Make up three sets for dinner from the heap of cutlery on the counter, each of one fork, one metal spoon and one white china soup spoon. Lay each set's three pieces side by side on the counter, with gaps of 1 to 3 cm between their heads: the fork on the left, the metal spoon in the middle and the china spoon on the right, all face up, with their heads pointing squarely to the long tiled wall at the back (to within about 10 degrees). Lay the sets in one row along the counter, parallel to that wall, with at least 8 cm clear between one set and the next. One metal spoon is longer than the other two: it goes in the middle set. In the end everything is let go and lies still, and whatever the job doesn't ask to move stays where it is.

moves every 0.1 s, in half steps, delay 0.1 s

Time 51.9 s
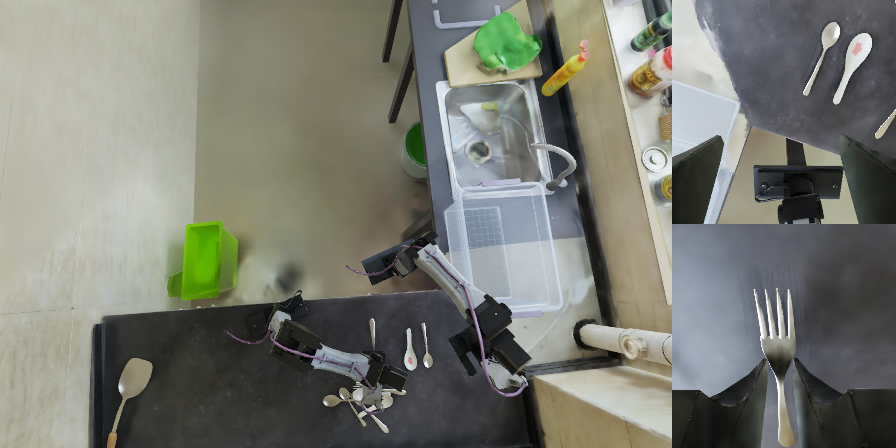C580 R534831191513597480401513500019 L594765213519588457409499458087

R492522507497498505490
R492522507497498505490
R491522509497496505490
R491522509497496505490
R491520509497496505490
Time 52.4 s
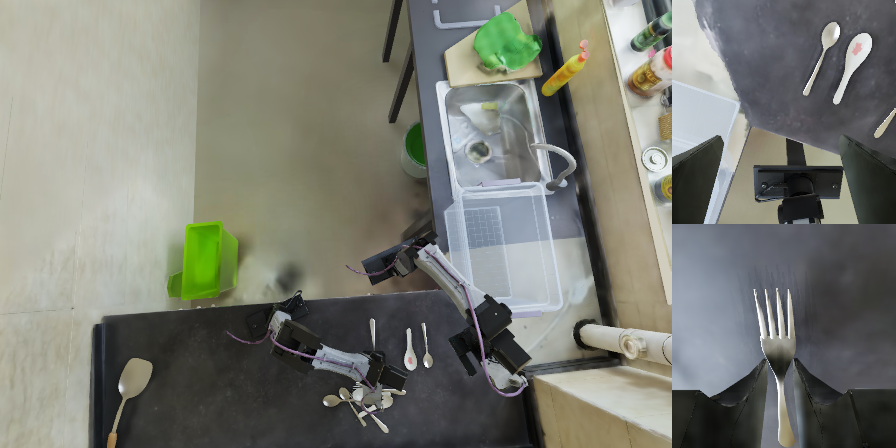C580 R534832191513597480401513500019 L594765213519588457409499458087

R491520509497496505490
R489520508497496505490
R490516506499498506490
R495508502
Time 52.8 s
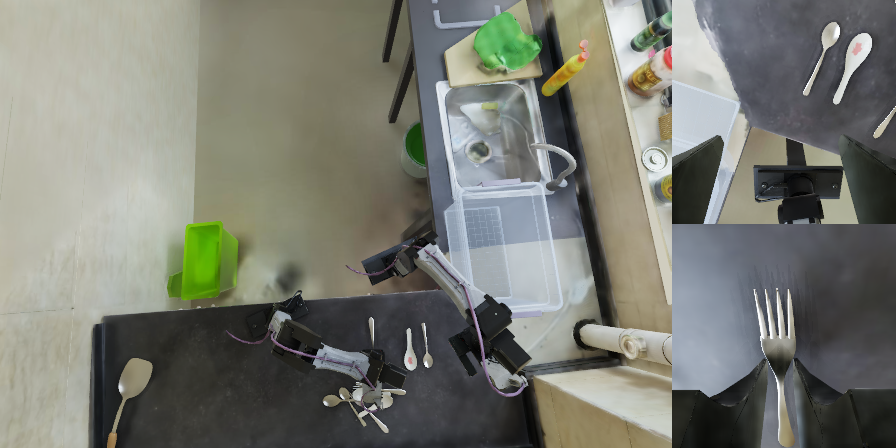C580 R533833192512597479401512499019 L594765213519588457409499458087

R497504501499498502527
R499500502499498502527
R499500502500500500523
hold
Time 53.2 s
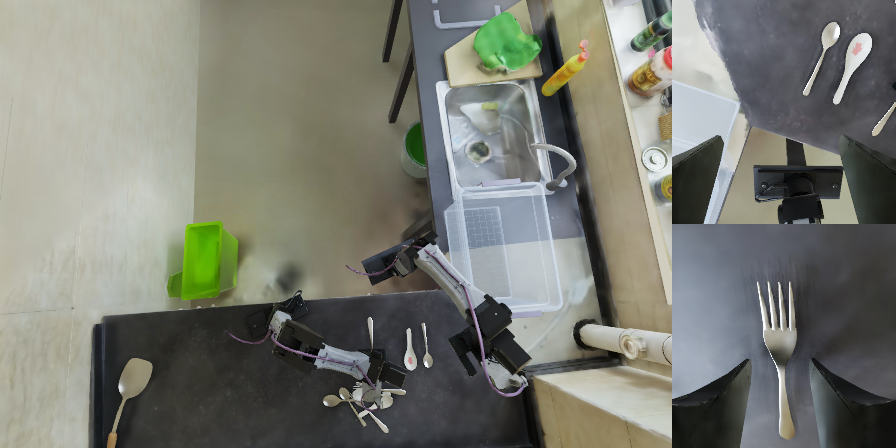C580 R533834192510597479401510499044 L594765213519588457409499458087

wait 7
R500488500499500497500
R500478500498500495500
R498454499495498491500
R497428496494498486500
R496420489494490484488
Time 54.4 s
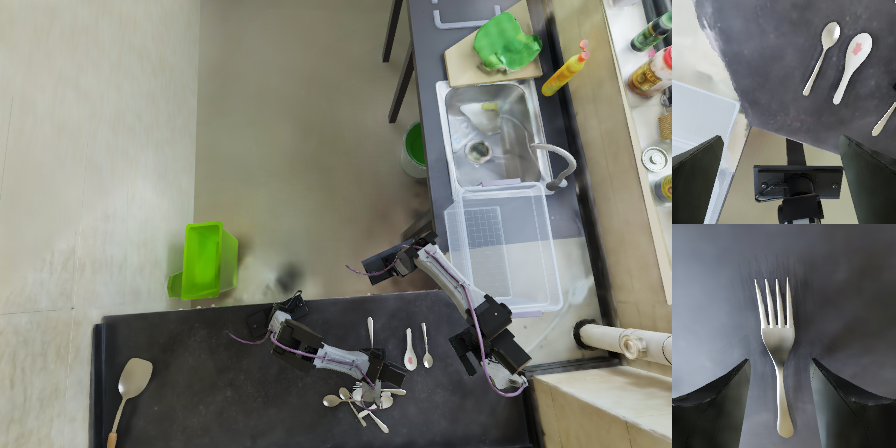C580 R533833192511597478401511499045 L594765213519588457409499458087

R495426482494480486488
R494450475496466494492
R495462464499456497500
R500464458499450497500
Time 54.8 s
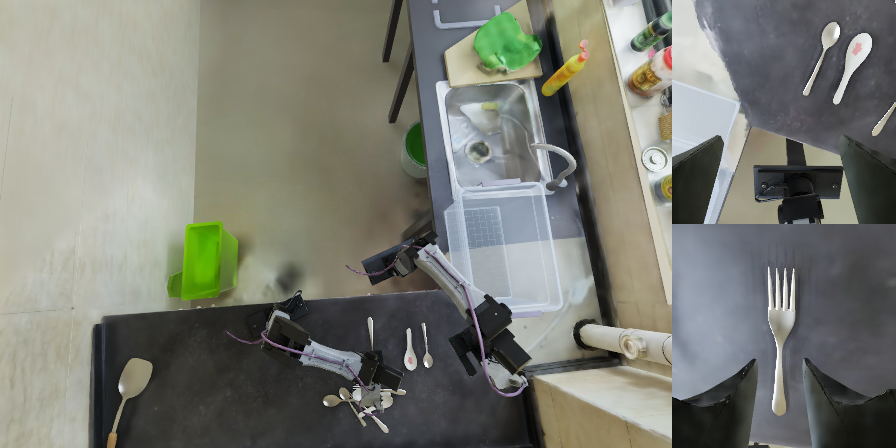C580 R531825190517596477402515489034 L594765213519588457409499457087

R506464456499444497500
R504472460498440499500
R501480461500440500500
R501482461500440500500
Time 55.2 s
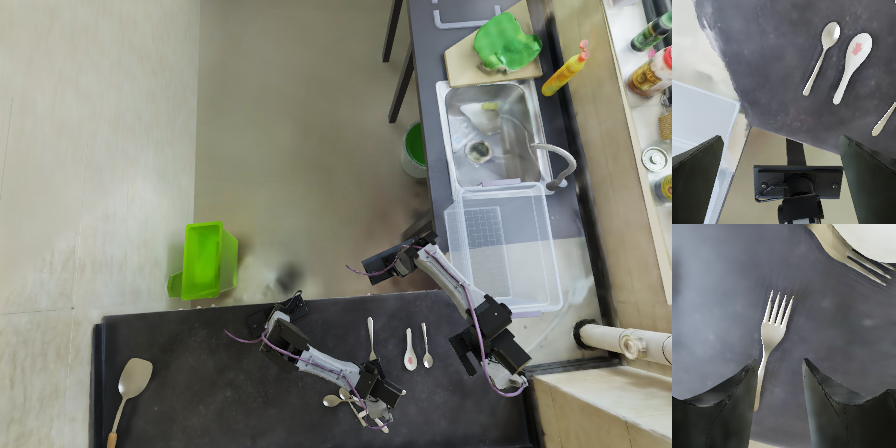C580 R530822184522596481407514466033 L594765213519588457409499457087

R502480459500440500500
R505478458498438499500
R505478458499438497500
R505480458499438497500
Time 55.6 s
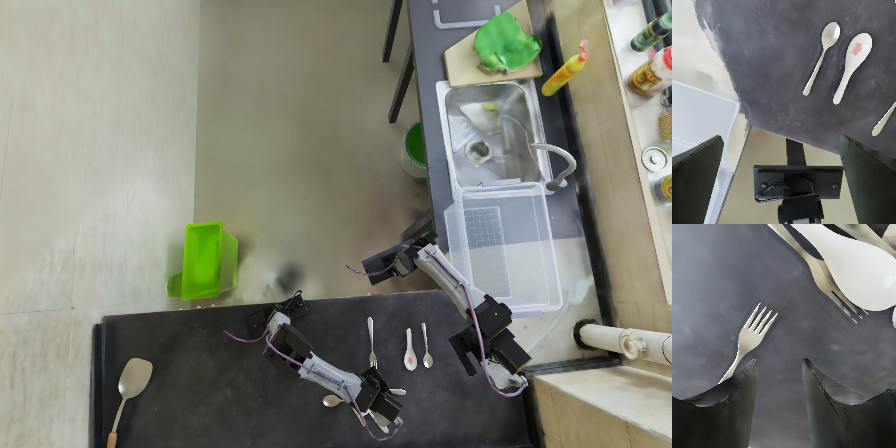C580 R529821177523596486419511442033 L594765213519588457409499457087

R504480455499440497500
R504480455497440496500
R504480455498440495500
R504480455498440495500
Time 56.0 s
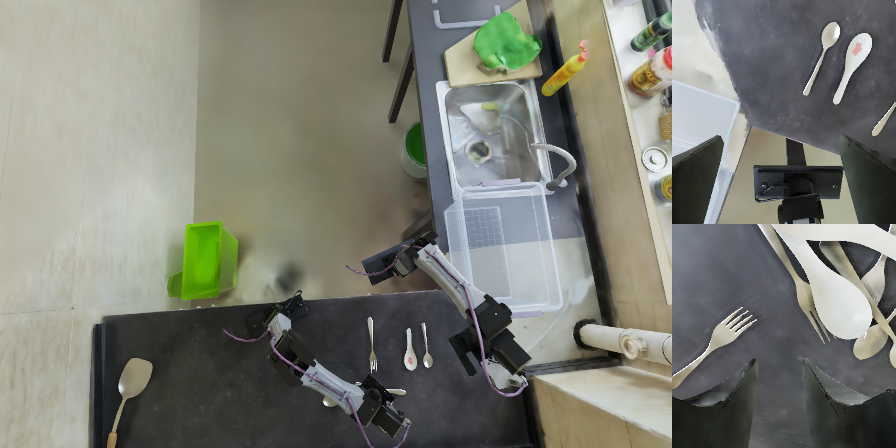C580 R528820171523597492438509422033 L594765213519588457409499457087

R505480453498440495500
R507480454496440494500
R507482454496440494500
R505482453497440492500
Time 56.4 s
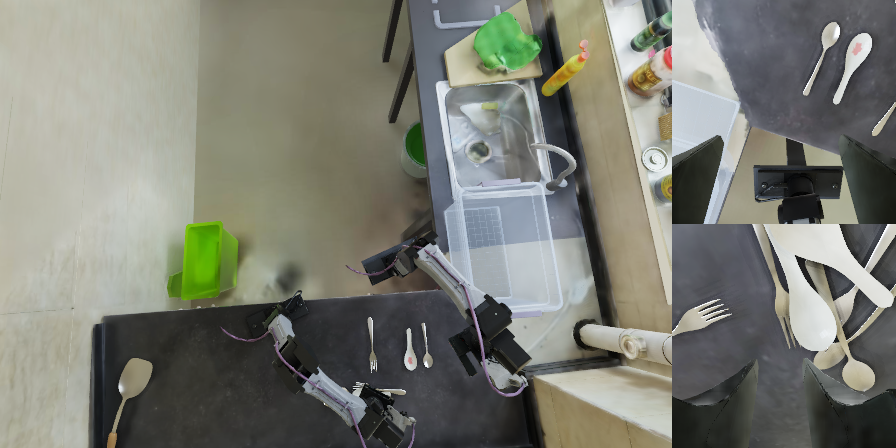C580 R526818165523597498461507408033 L594765213519588457409499457087

R505482453497440492500
R505482453497440492500
R505482453495440491500
R505484453496440489500
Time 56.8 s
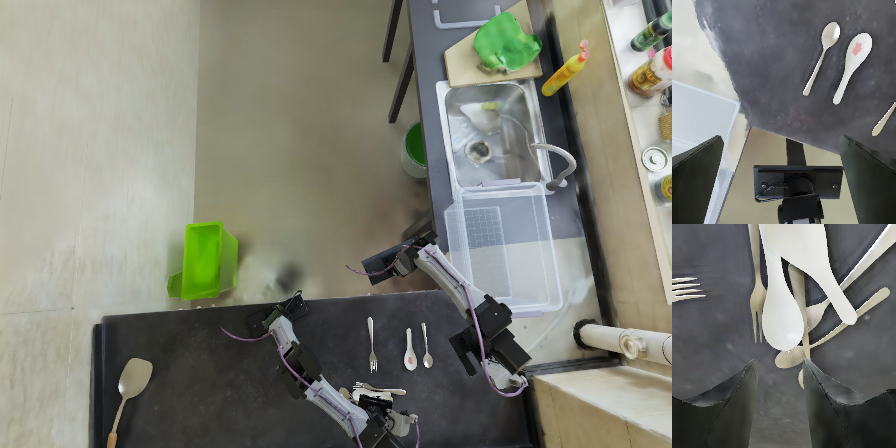C580 R525817158522598503488506401033 L594765213519588457409499457087

R505484453496442489500
R505484453496444489500
R507486459498448490500
R508488466498456490500
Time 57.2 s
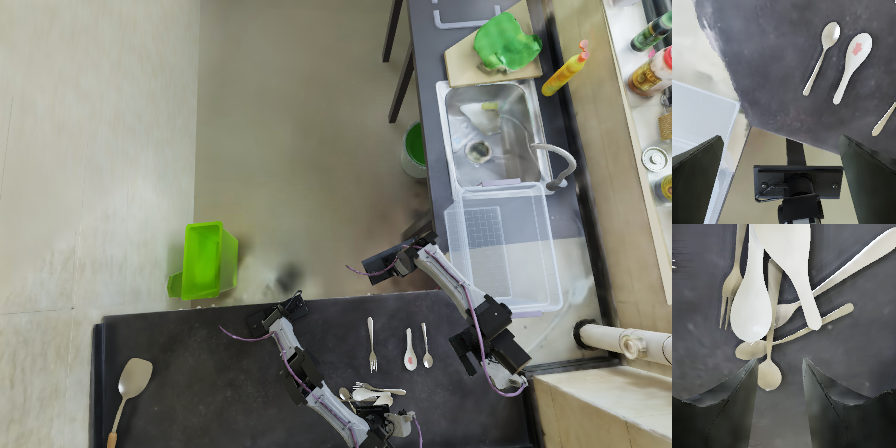C580 R524815152521598506515503401033 L594765213519588457409499457087

R509490471499462488500
R508490475501468489500
R507488477503472490500
R507490477503474490500
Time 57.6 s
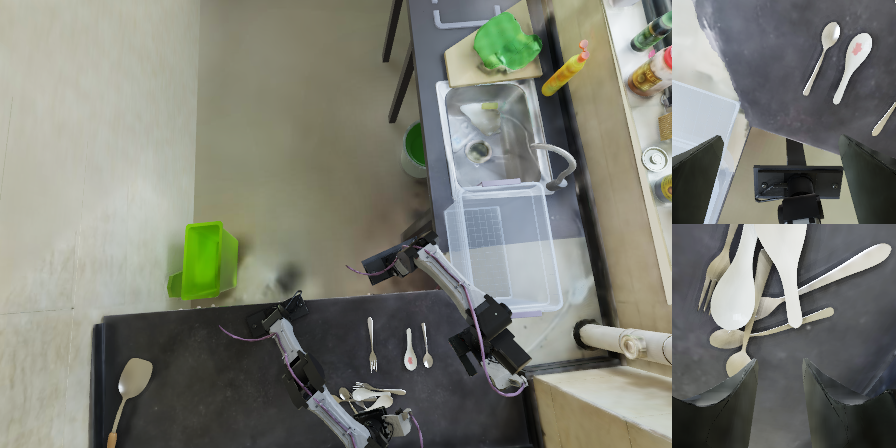C580 R524814147520598509534502406033 L594765213519588457409499457087

R506492478503476490500
R505492480503478490500
R507492486502484492500
R507492490502490492500
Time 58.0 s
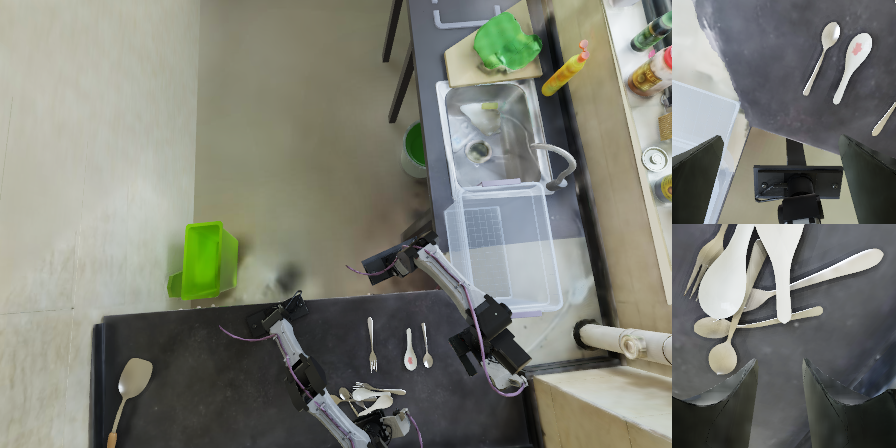C580 R524814145519598511544501410033 L594765213519588457409499457087

R507494495504494491500
R506494496503498493500
R506494496503498493500
R506494496505500494500
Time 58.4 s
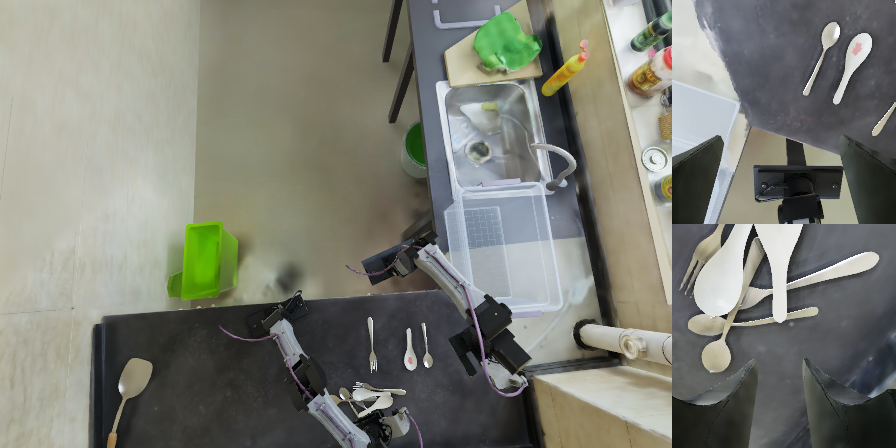C580 R524814145520597511546500411033 L594765213519588457409499457087

R505496498505500494500
R504498497503500495500
hold
hold
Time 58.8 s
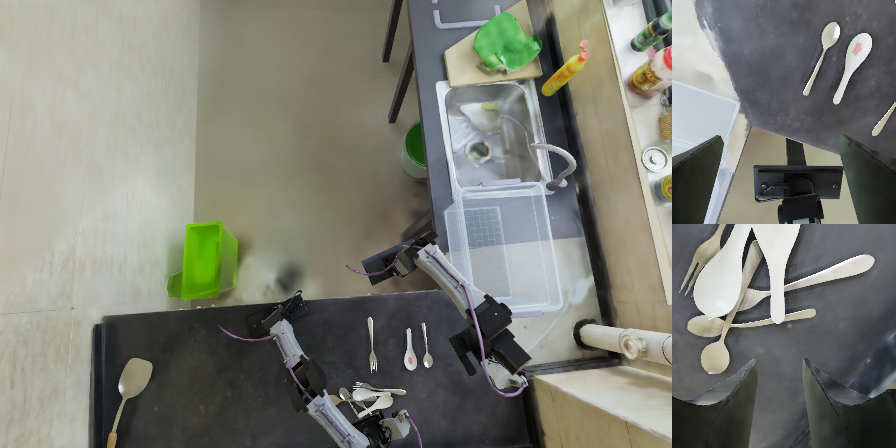C580 R525813144522597513546501411033 L594765213519588457409499457087

hold
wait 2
R499510502497502505500
R499520502495502511500
R499544506487502523500
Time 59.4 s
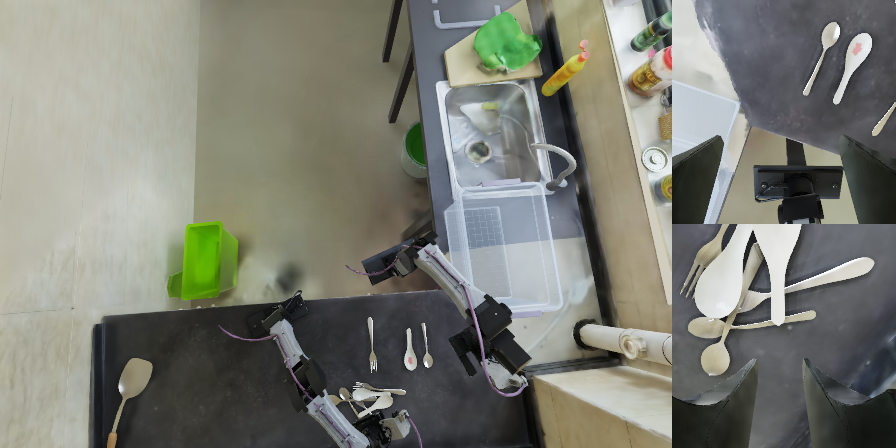C580 R525813144523597513546501411033 L594765213519588457409499457087

R497566505482504533500
R494578513483504539500
R494580513484504537500
R488574506489506528500
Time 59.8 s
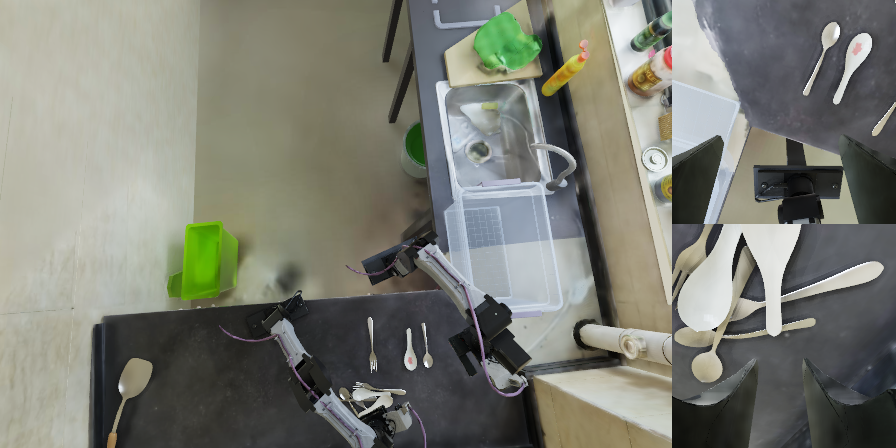C580 R526821144512599506547499412033 L594765213519588457409499457087

R485564504493506523500
R488550503497506516500
R491542505497504512500
R494534508497502510500
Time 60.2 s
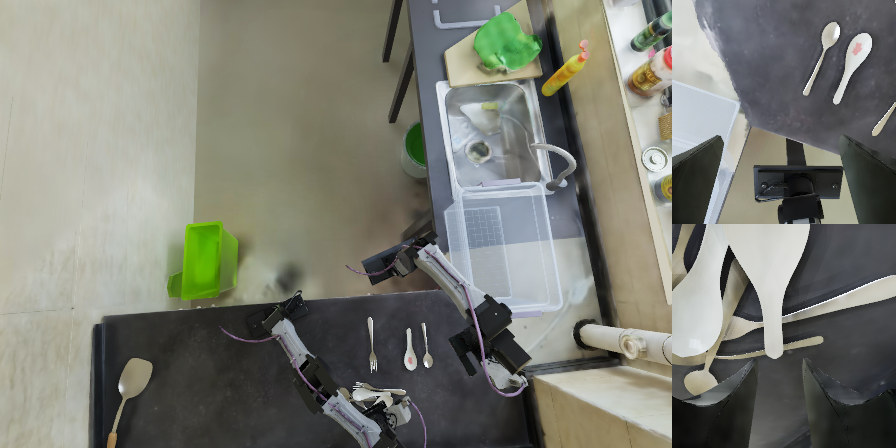C580 R525830144505600503545501411033 L594765213519588457409499457087

R493528510497502510500
R494522508497502510500
R496520509498502508500
R496518509498500508500
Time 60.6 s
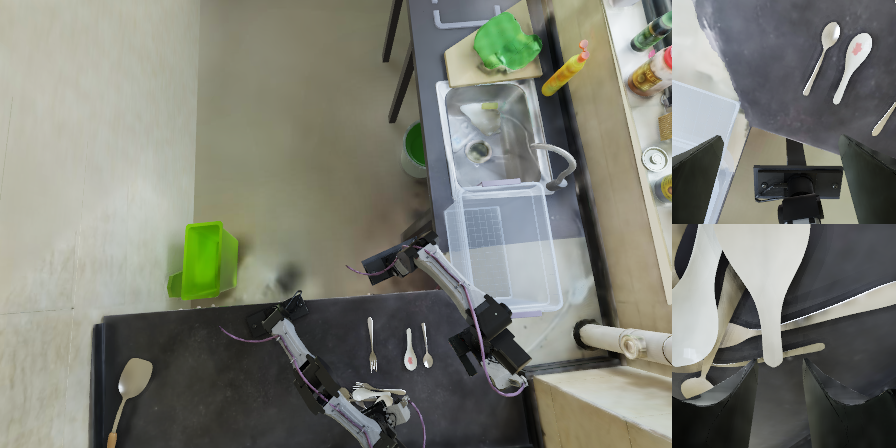C580 R525832144504600503545501411033 L594765213519588457409499457087

R496516509498500508500
R496516509498500508500
R496516509498500508500
R496514509499500506500
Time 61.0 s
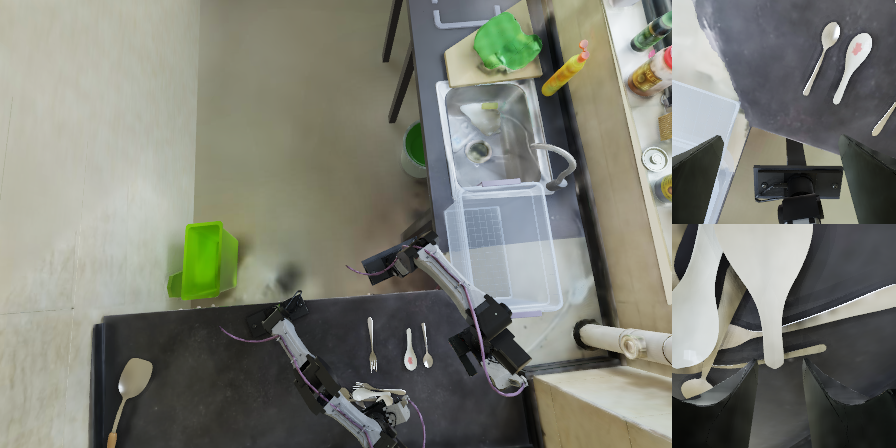C580 R525832144503600503545501411033 L594765213519588457409499457087

R497508505
R497502501499502502467
R500500500499502502467
R500500500500500500485
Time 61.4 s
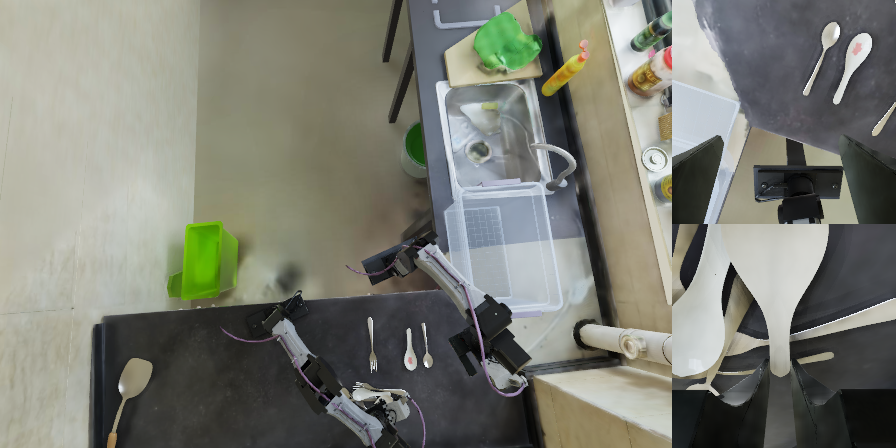C580 R525834145501600503545502411015 L594765213519588457409499457087

R500500500500500500486
R500500500500500500486
R500500500500500500486
R500496500
R500492500498500499490
R500474500497500496490
R498456499494500495490
R498434499495500496490
R498412499
R506404492495500493490
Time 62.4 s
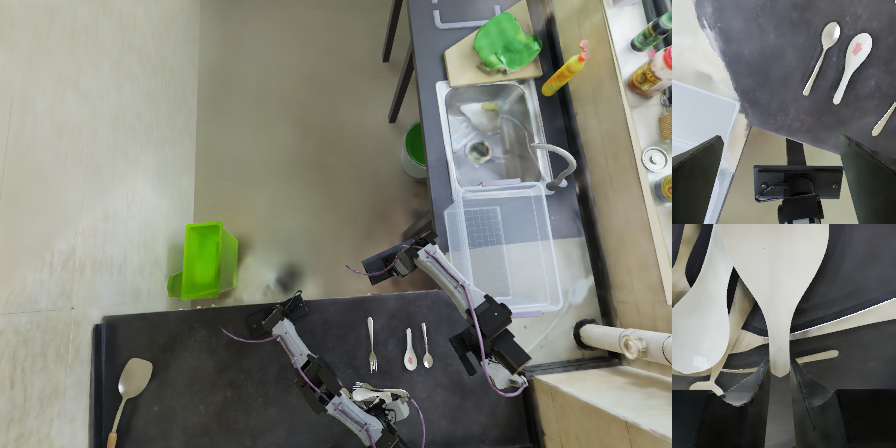C580 R523833146498600504545505411014 L594765213519588457409499457087

R518410482493500492490
R513432486493500492490
R512460488495500493490
R504482495
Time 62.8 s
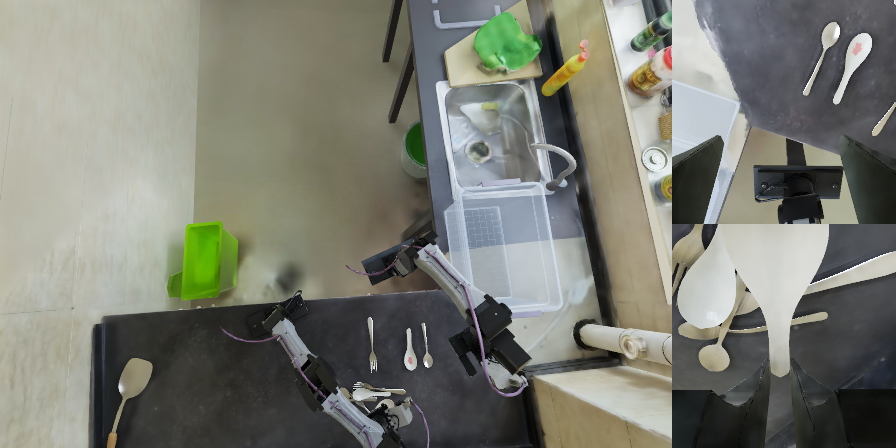C580 R524822145499600503545503411014 L594765213519588457409499457087

R504482495
R504482495
R504482495
R504484495
R504490497
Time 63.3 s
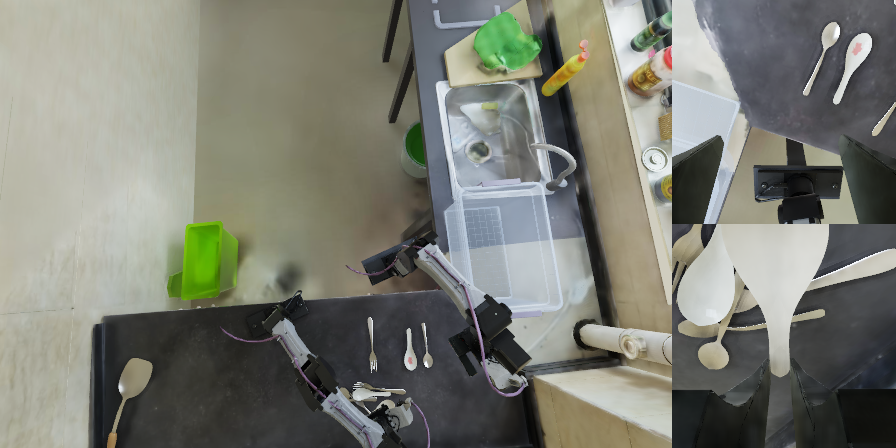C580 R524821145500600502545502411014 L594765213519588457409499457087

R501494498
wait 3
R493498505501506498490
R486498511501510498490
R465500525500524500490
